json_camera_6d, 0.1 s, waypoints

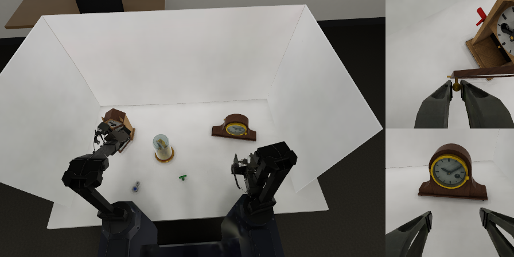R 250 134 1021, -2 -63 78, 100 -4 0, 66. L -401 78 1084, -47 21 86, 47 -76 45, 10. Camera 1092, -2 -53 -85
{"right": {"position": [0.250, 0.134, 1.021], "rotation": [-0.027, -0.777, -0.629, 0.999, -0.035, 0.001], "gripper": 0.066}, "left": {"position": [-0.401, 0.078, 1.084], "rotation": [-0.744, -0.616, -0.257, 0.472, -0.758, 0.449], "gripper": 0.010}}

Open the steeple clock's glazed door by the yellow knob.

{"right": {"position": [0.251, 0.133, 1.021], "rotation": [-0.018, -0.780, -0.625, 1.000, -0.026, 0.004], "gripper": 0.066}, "left": {"position": [-0.383, 0.080, 1.080], "rotation": [-0.796, -0.496, -0.347, 0.281, -0.811, 0.513], "gripper": 0.008}}
